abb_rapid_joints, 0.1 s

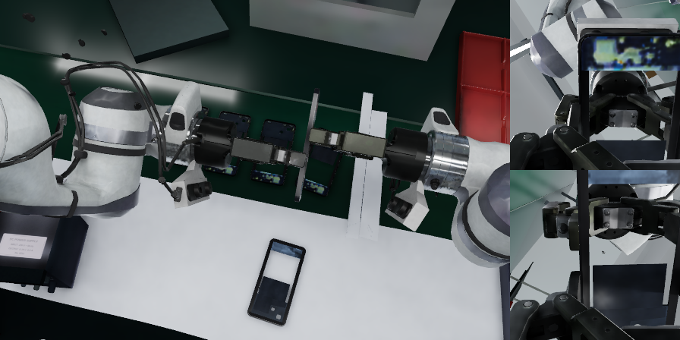R joints -81 91 89 -146 -1 155 -31, 455 -26 342, 0 100 1, -50 -1 87, 78. L joints 34 3 -43 -143 -96 95 84, 423 -24 323, -3 -100 4, 50 -5 -87, 77. Camera 75 -27 947, 45 10 -89, 22 -97 0
T_ROB_R: MoveAbsJ [-81.1,91.4,89.4,-145.8,-1.0,154.6,-30.7], vmax, fine, tool0;
T_ROB_R: g_MoveTo 78.2;
T_ROB_L: MoveAbsJ [33.6,3.4,-42.6,-142.5,-96.2,94.6,84.5], vmax, fine, tool0;
T_ROB_L: g_MoveTo 76.7;

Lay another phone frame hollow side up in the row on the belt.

T_ROB_R: MoveAbsJ [-80.9,90.7,89.8,-146.0,-1.1,155.0,-30.3], vmax, fine, tool0;
T_ROB_R: g_MoveTo 88.4;
T_ROB_L: MoveAbsJ [33.7,3.4,-42.6,-142.4,-95.9,94.7,84.3], vmax, fine, tool0;
T_ROB_L: g_MoveTo 36.4;
